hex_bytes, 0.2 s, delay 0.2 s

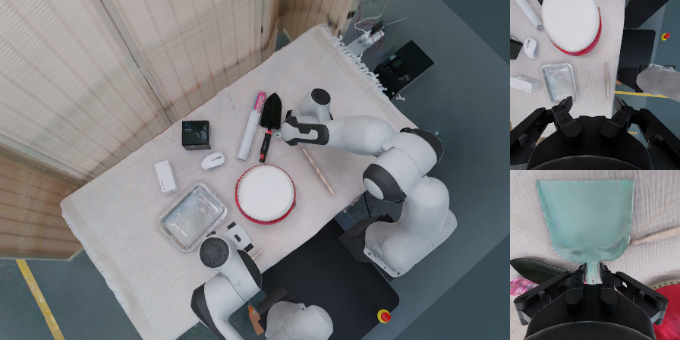R 139 1447 475, -25 97 -6, 24 0 -97, 26. L -90 1173 -12, 1 100 -1, 63 -1 -78, 85. Camera 1484, 0 98 21, 100 0 0

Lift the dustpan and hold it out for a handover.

79B81B6FF8017FB7F5FF48117E77FE7FC80E807027
